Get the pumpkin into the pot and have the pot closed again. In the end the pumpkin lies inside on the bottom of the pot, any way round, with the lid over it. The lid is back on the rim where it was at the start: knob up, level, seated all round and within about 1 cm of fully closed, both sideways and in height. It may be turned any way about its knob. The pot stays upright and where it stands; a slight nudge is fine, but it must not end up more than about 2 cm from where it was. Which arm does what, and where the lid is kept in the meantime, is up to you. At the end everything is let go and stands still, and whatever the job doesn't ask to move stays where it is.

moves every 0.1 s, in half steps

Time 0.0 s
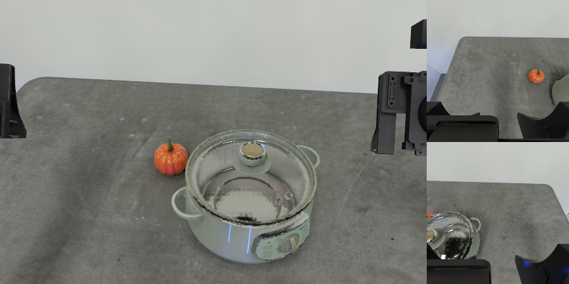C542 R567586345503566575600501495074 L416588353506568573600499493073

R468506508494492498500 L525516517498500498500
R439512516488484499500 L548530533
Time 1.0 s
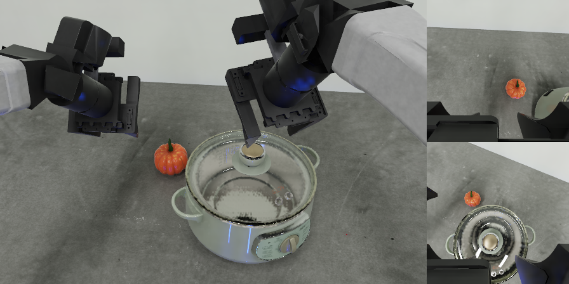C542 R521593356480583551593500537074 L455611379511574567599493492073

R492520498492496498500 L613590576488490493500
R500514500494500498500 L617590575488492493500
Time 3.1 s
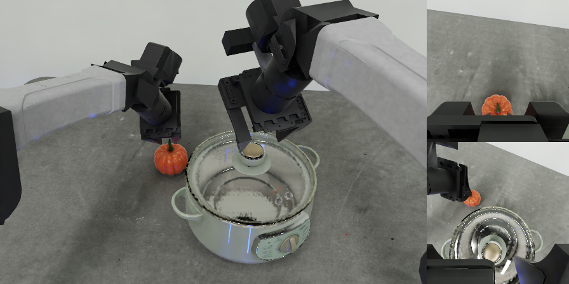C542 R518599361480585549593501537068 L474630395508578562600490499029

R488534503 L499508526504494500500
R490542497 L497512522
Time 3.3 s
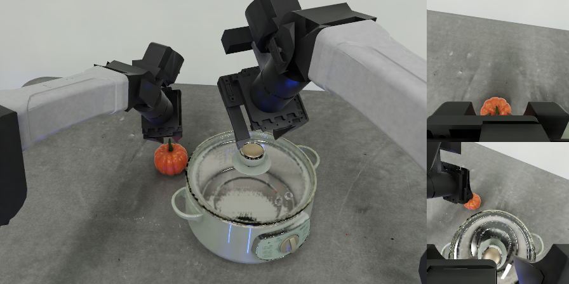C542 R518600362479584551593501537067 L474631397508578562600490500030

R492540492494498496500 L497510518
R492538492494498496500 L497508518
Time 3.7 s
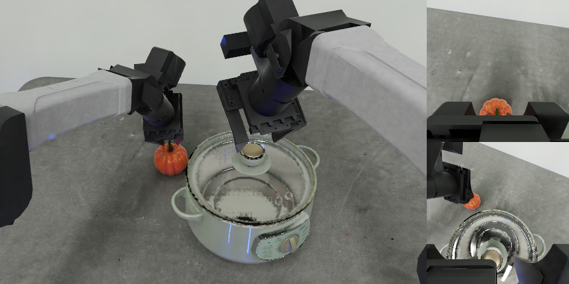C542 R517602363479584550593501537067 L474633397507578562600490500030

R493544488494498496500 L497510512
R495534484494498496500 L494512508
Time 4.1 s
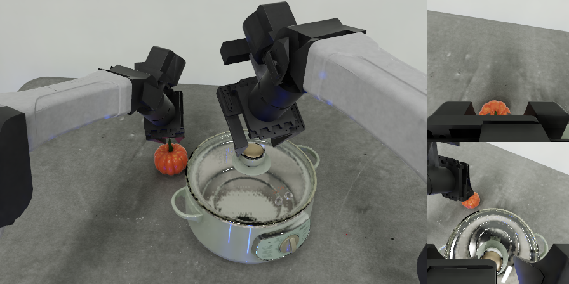C542 R517604363480584550593501537067 L475633398508577563599490500030

R493522488 L492516502
R493522488 L492516502
R493522488 L492516502
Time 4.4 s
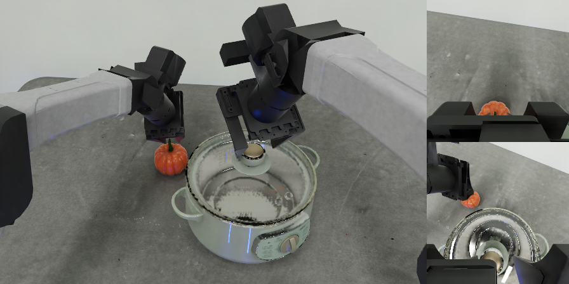C542 R517605362480585549593501537067 L475633399508577564599490500030

R495516488 L494516500
R496508492 L494512500
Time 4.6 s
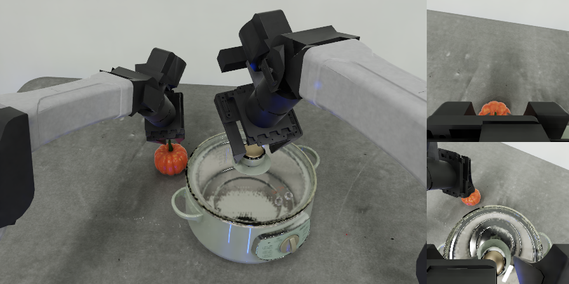C542 R517607361480586548593501538067 L475634399508577563599490500030

L494508498
L496504498
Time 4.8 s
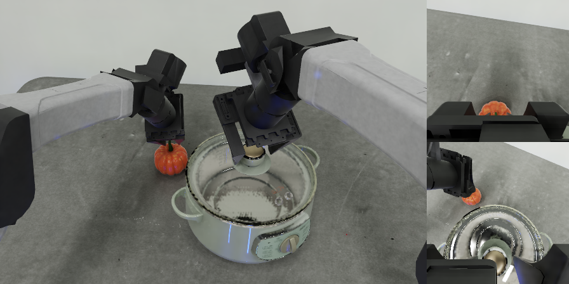C542 R516607361480586547592501538067 L475635399507577563600490501030

L496502500
L498498502
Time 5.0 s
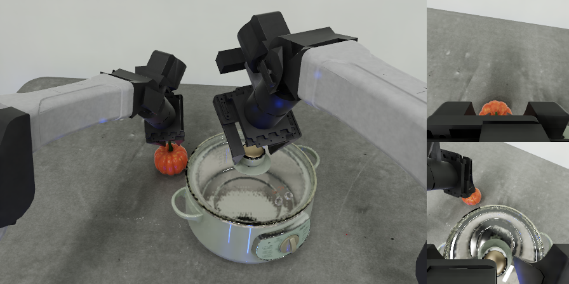C542 R516607361480586547593501538067 L474635398507577563600490501030

hold
hold
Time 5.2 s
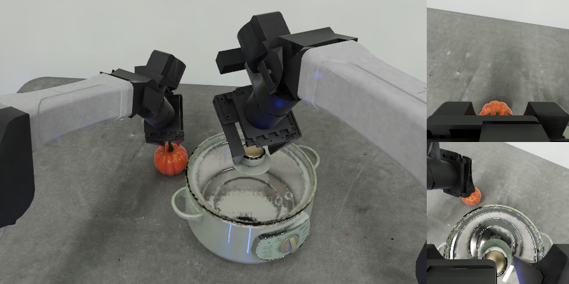C542 R516607361480586547593501538067 L474635399507577563600490501030

hold
hold
R502498500502500500460 L500498500500500498470
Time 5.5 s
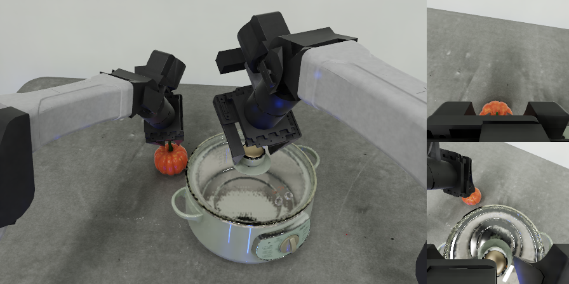C542 R516607361480586548593501538060 L474635399507577563600490501023

R502498500502500500460 L500498500500500498470
R502496500502500500460 L500498500500500500485
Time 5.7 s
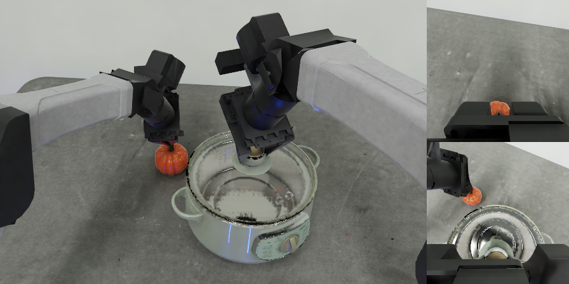C542 R516608361479586548593501538042 L474635399507577563600490501005

R504494500502502500460
R504494500502502500460
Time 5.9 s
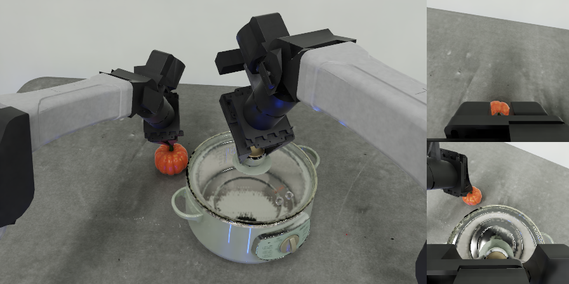C542 R516608361479585548593501538042 L474635399507577563600490501004

R504494500502502498460
R500486508506500500490 L502478500
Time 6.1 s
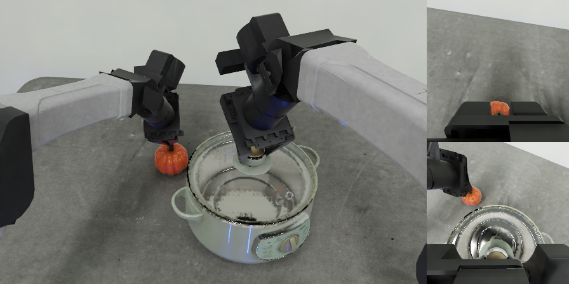C542 R516608361480585548593501537042 L474635399507578563600490501004

R497480516508500502490 L502460500
R497480516508500502490 L504458502
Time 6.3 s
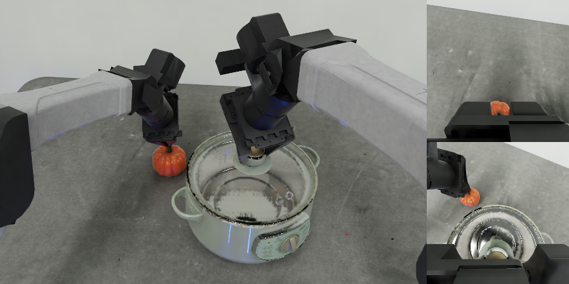C542 R516608361480585548593501537042 L473634397506579561600492502004

R499450512504500500490 L509426512506500496496
R500420508500500498490 L509402510506500496496
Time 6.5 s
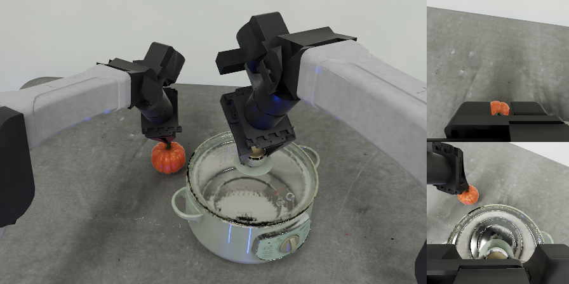C542 R517606359481587545593501537041 L473630397505580559600492502004

R497422514 L511414515510500495496
R492440527512500505490 L511440517512500493496
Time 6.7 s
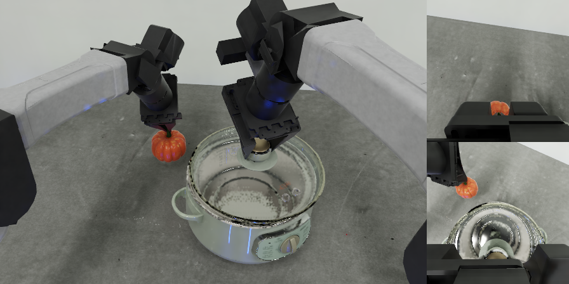C542 R517602359482588544593500537041 L474623398506578562600491502004

R488462529514500507490 L506476508
R489474523510498505490 L504486502
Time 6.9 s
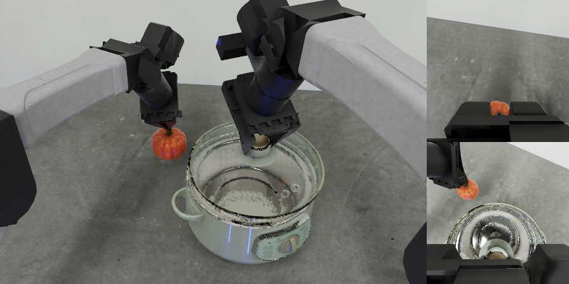C542 R517601359482588544593500537041 L474623398506578562600491502004

R489474523510498505490 L504486504
R489474523510498505490 L504486504
R491474521510498505490 L504486504
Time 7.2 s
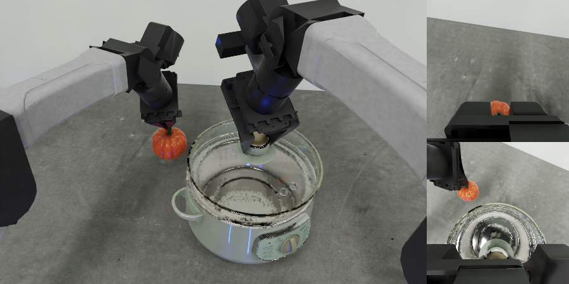C542 R517600360481587546593500537041 L474622399507578562600490502004

R493478514508498504490 L504488504
R494486508 L502490502
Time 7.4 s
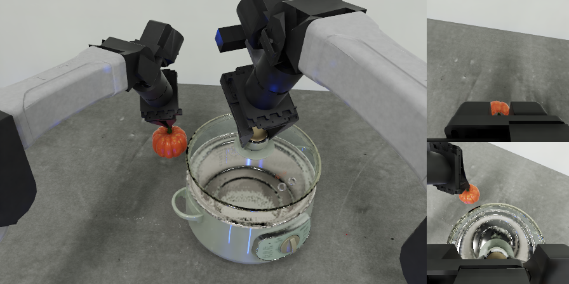C542 R516598362481586548593500537041 L474622399507577563599490502004

R496494504 L502494500
hold
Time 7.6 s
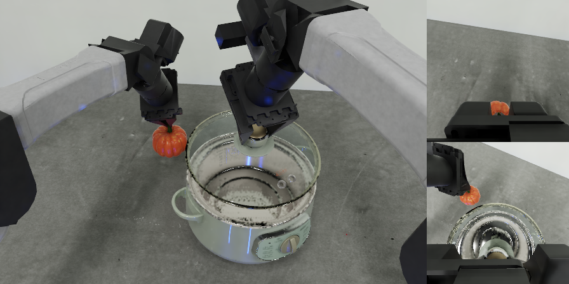C542 R516598362480585548593500537041 L474621399507577563599490502004

hold
hold
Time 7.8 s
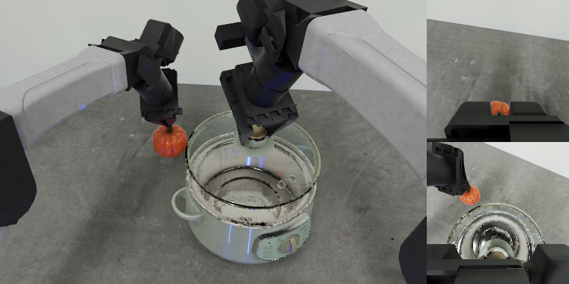C542 R516598362480585548593500537041 L474621399507577563599490502004

hold
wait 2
R528498500500508500490 L510472491502504498496
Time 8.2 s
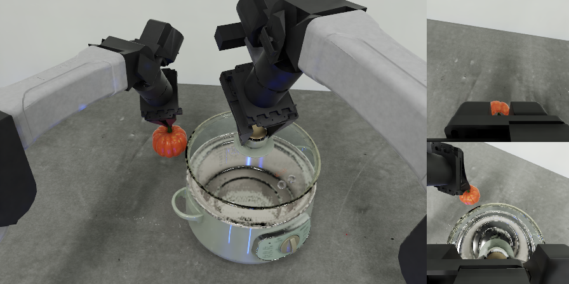C542 R516598362480585548593500537041 L474621399507578563599490502004

R554498501500514500490 L521446483506508498496
R594498499500524500490 L537402474512512493496
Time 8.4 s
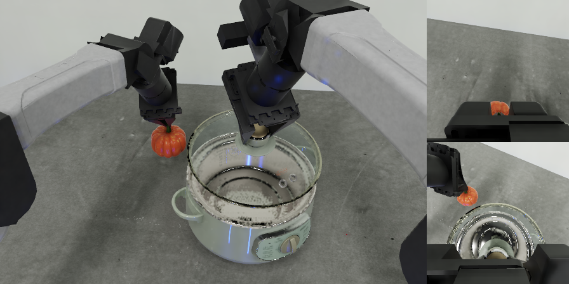C542 R518598363481585549593501535041 L474620398507578562600491501004

R632500494498534500490 L552366465515516489496
R653496483498540500490 L573342450521522487496
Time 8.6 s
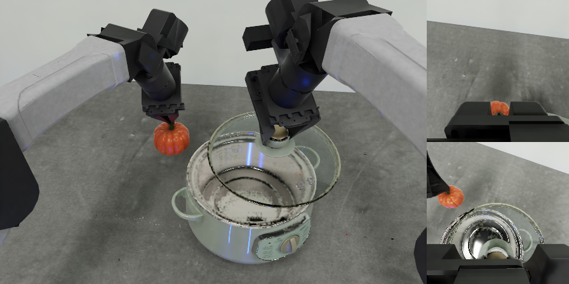C542 R529600365486586549596501527041 L478614395509578562599490498004

R651482481502540500490 L587334441525524485496
R641476480504538502490 L600370420519526487496
